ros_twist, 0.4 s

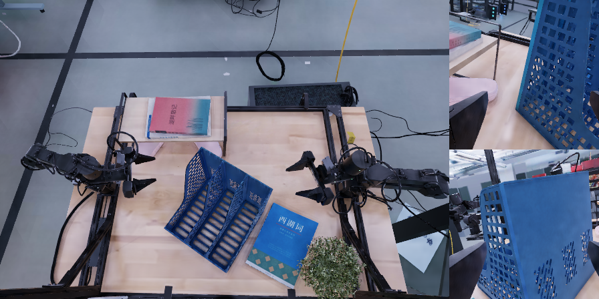R -34 -219 217, -23 97 9, 95 24 -19, 80. L 13 239 190, 18 -96 -19, -95 -22 21, 80. Camera -310 -36 1041, 42 4 -91, 2 -100 -3

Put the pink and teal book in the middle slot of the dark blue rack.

right_twist: {linear: {x: 0.000, y: 0.000, z: 0.000}, angular: {x: 0.00, y: 0.00, z: 0.00}}
right_gripper: {position: 0.080}
left_twist: {linear: {x: 0.044, y: 0.002, z: 0.062}, angular: {x: 0.26, y: 0.04, z: 0.21}}
left_gripper: {position: 0.080}
